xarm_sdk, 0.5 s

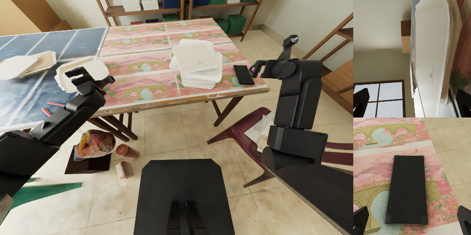R 635 -385 99, 82 -5 -56, -6 -100 0, 99. L 614 451 86, 80 59 -11, -10 -6 -99, 98. Base. Camera 218 24 405, 48 0 -88, -2 -100 -1
right.set_servo_cartesian([634.6, -385.3, 99.3, 179.8, -55.7, -3.2])
right.set_gripper_position(842)
left.set_servo_cartesian([614.3, 450.6, 86.0, -96.4, 0.8, -53.4])
left.set_gripper_position(831)
base.move(0.0, 0.0, 0.0)

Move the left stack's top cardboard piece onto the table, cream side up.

right.set_servo_cartesian([634.6, -385.3, 99.2, 179.8, -55.6, -3.1])
right.set_gripper_position(850)
left.set_servo_cartesian([631.4, 465.5, 83.8, -96.8, 0.5, -52.8])
left.set_gripper_position(350)
